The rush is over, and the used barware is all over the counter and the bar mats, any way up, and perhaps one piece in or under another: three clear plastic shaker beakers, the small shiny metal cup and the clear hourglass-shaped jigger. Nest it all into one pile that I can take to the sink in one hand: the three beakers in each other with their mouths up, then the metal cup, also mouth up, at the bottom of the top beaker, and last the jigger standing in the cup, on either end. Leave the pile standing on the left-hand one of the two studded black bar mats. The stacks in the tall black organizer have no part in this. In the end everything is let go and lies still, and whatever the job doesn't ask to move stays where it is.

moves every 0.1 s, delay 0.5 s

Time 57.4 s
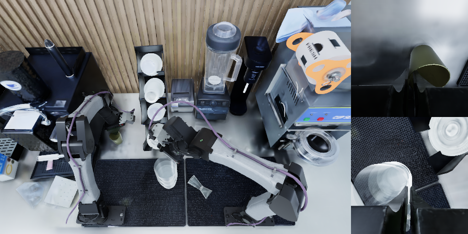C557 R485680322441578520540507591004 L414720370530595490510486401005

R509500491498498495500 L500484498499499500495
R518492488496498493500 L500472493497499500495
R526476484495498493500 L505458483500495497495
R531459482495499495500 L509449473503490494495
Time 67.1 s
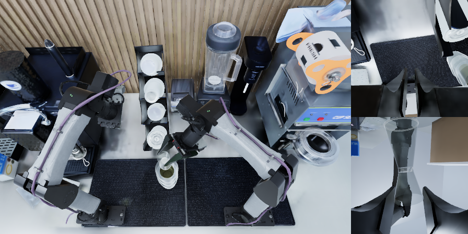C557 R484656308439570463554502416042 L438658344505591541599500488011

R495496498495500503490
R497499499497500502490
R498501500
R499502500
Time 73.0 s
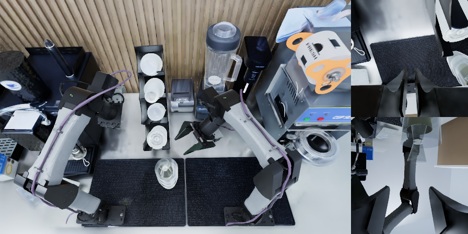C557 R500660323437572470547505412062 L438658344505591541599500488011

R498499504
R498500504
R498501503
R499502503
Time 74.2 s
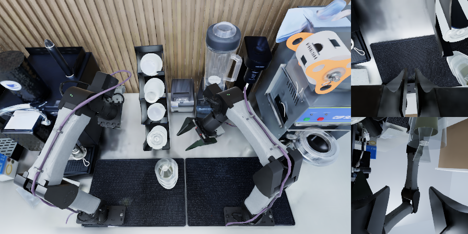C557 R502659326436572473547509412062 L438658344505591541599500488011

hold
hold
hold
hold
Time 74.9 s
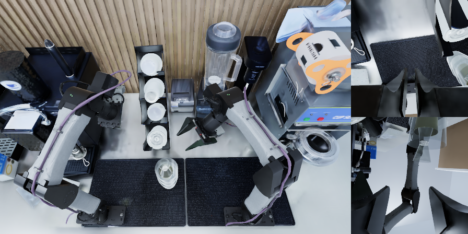C557 R502659326436572473547509412062 L438658344505591541599500488011

done
